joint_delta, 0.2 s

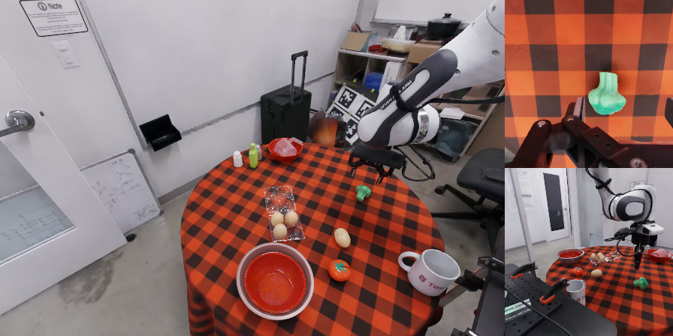R joints -9 41 -14 -114 19 154 38, 550 -246 113, 2 -1 -100, 97 25 2, 75. Camera 366 445 674, 59 -51 -63, -69 -73 -5

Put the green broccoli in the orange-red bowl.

R480534492544519472534499
